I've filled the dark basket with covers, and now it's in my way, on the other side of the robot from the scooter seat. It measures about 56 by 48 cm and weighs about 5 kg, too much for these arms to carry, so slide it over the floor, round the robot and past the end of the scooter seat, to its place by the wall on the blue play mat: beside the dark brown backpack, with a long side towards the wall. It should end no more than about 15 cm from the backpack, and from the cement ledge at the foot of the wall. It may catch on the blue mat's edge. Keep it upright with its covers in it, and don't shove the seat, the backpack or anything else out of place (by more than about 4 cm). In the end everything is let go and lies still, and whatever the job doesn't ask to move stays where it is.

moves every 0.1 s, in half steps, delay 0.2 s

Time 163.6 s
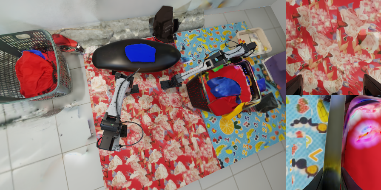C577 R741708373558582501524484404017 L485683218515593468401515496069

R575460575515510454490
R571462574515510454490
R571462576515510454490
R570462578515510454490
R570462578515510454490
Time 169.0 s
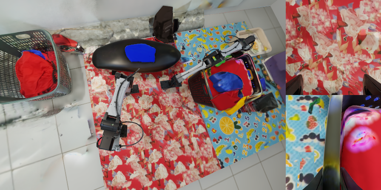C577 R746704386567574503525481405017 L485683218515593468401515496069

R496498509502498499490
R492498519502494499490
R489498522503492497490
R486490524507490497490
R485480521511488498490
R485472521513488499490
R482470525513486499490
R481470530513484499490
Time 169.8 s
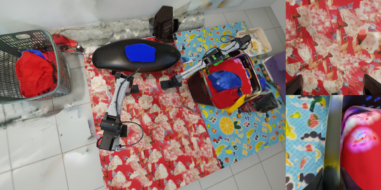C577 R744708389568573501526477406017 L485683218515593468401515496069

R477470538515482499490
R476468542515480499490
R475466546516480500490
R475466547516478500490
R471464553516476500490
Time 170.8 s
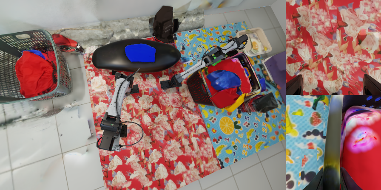C577 R741711392569573502528476407017 L485683218515593468401515496069

R463450582525468500490
R462446586525466498490
R459444589525464498490
R458444593527462498490
R453442596527462498490
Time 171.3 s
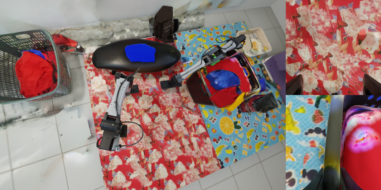C577 R739713394568573502530475408017 L485683218515593468401515496069

R448442601527460498490
R445442606527460498490
R441442612527460498490
R440442615527460498490
R435444620527458498490
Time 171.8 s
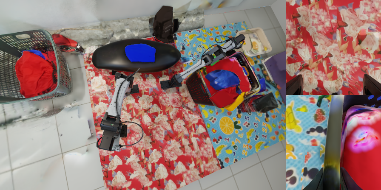C577 R737713394568573504532475408017 L485683218515593468401515496069

R439444619527458498490
R436444625527458498490
R440444624527460498490
R441444622527460498490
R441444622527460498490
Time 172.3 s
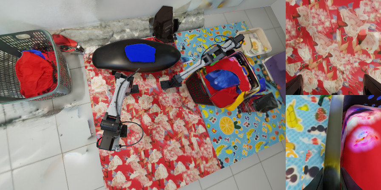C577 R736713395568573504533475409017 L485683218515593468401515496069

R441444622527460498490
R441444622527460498490
R441444622527460498490
R440446624529460499490
R445444623530460497490
R442444626530460497490
R446444625531460497490
R443446629531460497490
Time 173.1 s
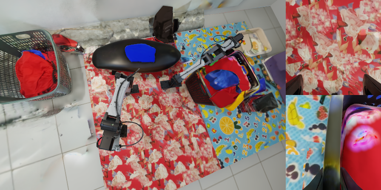C577 R734713396567574504534474410017 L485683218515593468401515496069

R446444627532460495490
R448446626532460495490
R445446629534460496490
R450446628534460496490
R454444627534462496490
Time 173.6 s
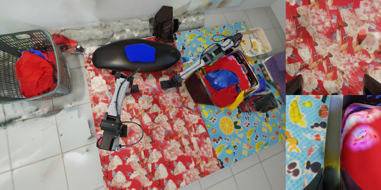C577 R731713397567574504536473411017 L485683218515593468401515496069

R451446630534460496490
R451446630536462496490
R452446628536462496490
R454446629536462496490
R454446629536462496490
R454446629536462496490
R454446629536462496490
R454446629536462496490
R454446629536462496490
R454446629536462496490
R454446629536462496490
R454446629536462496490
R454446629536462496490
R454446629536462496490
R500500500500500500490
hold
R496498509
R495498511
R499490512
R501482515503496497490
R503472515505496495490
R506464518505496495490
R508456518506494493490
R510446521506494491490
R513438522507494489490
R515430524507494487490
R520424527509492486490
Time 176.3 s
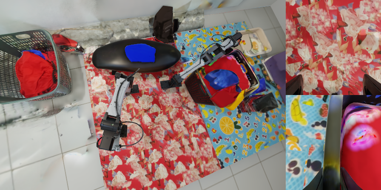C577 R730713397566575504537472411017 L485683218515593468401515496069

R525420533512492482490
R531414536513492480490
R536410541516490477490
R541406546517490473490
R545406556519490470490
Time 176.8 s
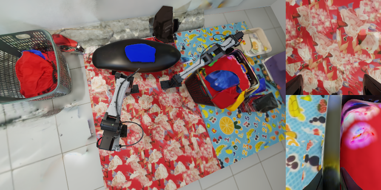C577 R729710395564577501537471412017 L485683218515593468401515496069

R548406560522488468490
R549406565522488466490
R548408567522488466490
R548410569522488466490
R547412571523488464490
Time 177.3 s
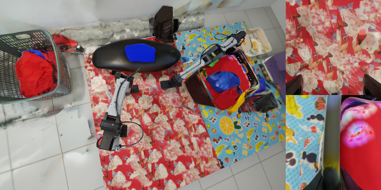C577 R729708393562578499537470412017 L485683218515593468401515496069

R545414572525486465490
R545414572525486465490
R545414572525486465490
R545414570525488465490
R545414570525488465490
R545414570525486465490
R545414570525486465490
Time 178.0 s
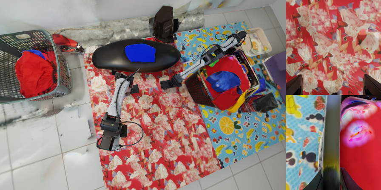C577 R729707392562579499537470412017 L485683218515593468401515496069

R545414570525486465490
R545414570525486465490
R545414570525486465490
R500500500500500500490
hold
R498508501
R500508502
R500502508507496497490
R504490511513492497490
R505482515519490496490
R506472520524488495490
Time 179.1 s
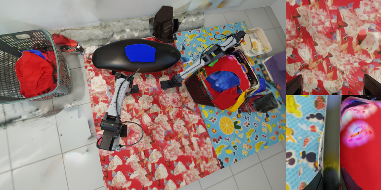C577 R728709394562578498537468413017 L485683218515593468401515496069

R509464525528486494490
R510458529532484493490
R510452535537480492490
R511444542541478491490
R508442547541478491490
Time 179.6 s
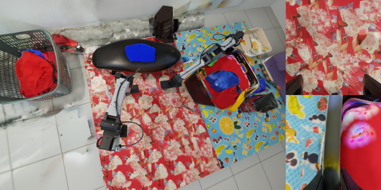C577 R728710395563578500539469413018 L485683218515593468401515496069

R506438553541478491490
R501438560539476491490
R497438567537476490490
R493438572537474490490
R490436578537474490490
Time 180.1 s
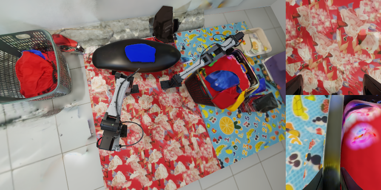C577 R728710395563578505541473413018 L485683218515593468401515496069

R486436585537472490490
R483434591537472492490
R479434598537470492490
R476434603537468492490
R470434610537466492490
R467432617537466492490
R463434625537464492490
R465432623537464492490
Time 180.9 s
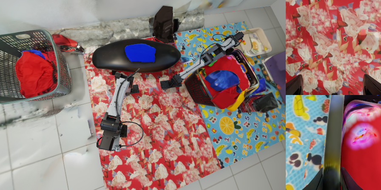C577 R727711396563578505541473413018 L485683218515593468401515496069

R466430628539464491490
R473426625542464489490
R478424622542466487490
R477424626542466487490
R479422625544466488490
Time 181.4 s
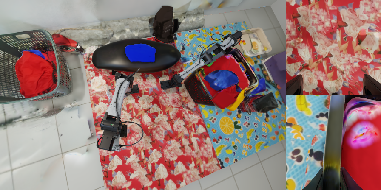C577 R725712397561579505543472414018 L485683218515593468401515496069

R479422625544466488490
R480422623544466486490
R482422621544466486490
R482422621544468486490
R482422621544468486490
R482422621544468486490
R482422621544468486490
R482422621544468486490
R478422628544466486490
R479422626544466486490
R479422626544466486490
R479422625544466486490
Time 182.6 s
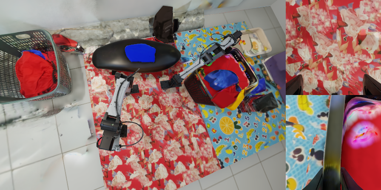C577 R724712398560580505544472415018 L485683218515593468401515496069

R482422621544468486490
R479422626544466486490
R479420625544466486490
R481420625544466486490
R481420625544466486490
R482420623544468486490
R482420621544468486490
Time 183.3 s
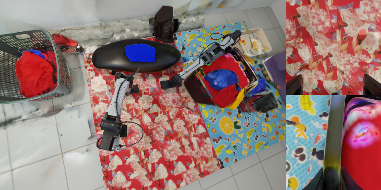C577 R723712399560580506546472415018 L485683218515593468401515496069

R482420621544468486490
R482420621544468486490
R482420621544468486490
R484420622544468486490
R485420620544468486490
R485420620544468486490
R485420620544468486490
R485420620544468486490
R500500500500500500490
hold
R502498499
R508498492
R501494496506494499490
R494488501508490500490
R489484504513486499490
R485474503515484499490
R481468504516482500490
R480464508518480500490
R481460512521478499490
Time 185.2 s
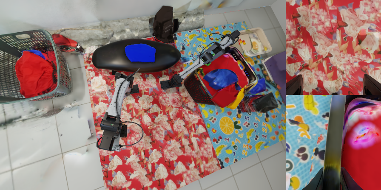C577 R721713400560580509548473416018 L485683218515593468401515496069

R480458516523476499490
R480454522527476498490
R482452527530474497490
R480450532531474497490
R481448537534472496490
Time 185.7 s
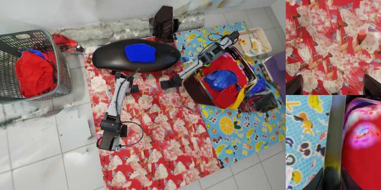C577 R716712399559580513552475419018 L485683218515593468401515496069

R482448541534472496490
R479448544534472496490
R479450546534474496490
R477450548534474496490
R472452551534472496490
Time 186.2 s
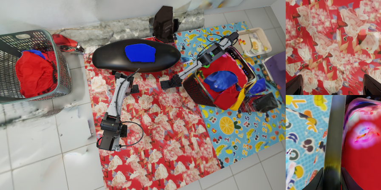C577 R712710397557580517556476421018 L485683218515593468401515496069

R471452553532474495490
R469454552532474495490
R469454554532474495490
R465454555532474495490
R465452555532474495490
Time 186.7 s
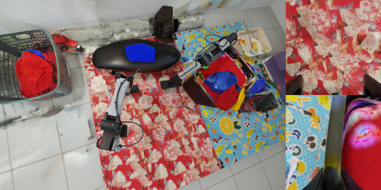C577 R708710396556580520560477423018 L485683218515593468401515496069

R464452557534474496490
R464450557534474496490
R466450558534474496490
R466450560534474496490
R466450560536474496490
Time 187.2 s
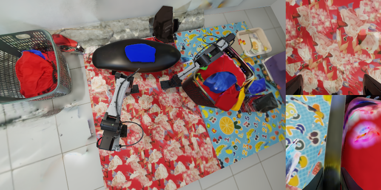C577 R703711395555581522563477426018 L485683218515593468401515496069

R465448562536474496490
R465448564536474496490
R465448564538476496490
R471448565538476496490
R472448565538476496490
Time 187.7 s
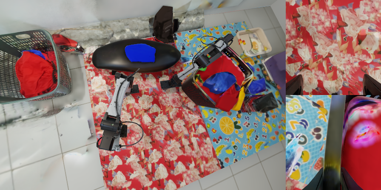C577 R698711394553581523567477429018 L485683218515593468401515496069

R474446568538478496490
R474446568540478497490
R472446567540476497490
R470446569540476497490
R475446570540478497490
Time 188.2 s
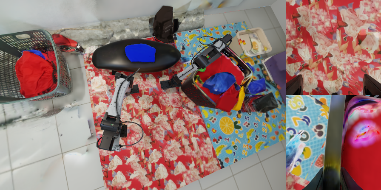C577 R694711393552582524569476431018 L485683218515593468401515496069

R481446572540480497490
R487446573540480497490
R487446573540480497490
R487446573540480497490
R487446573540480497490
R487446573540482497490
R489448573540482497490
R489448573540482497490
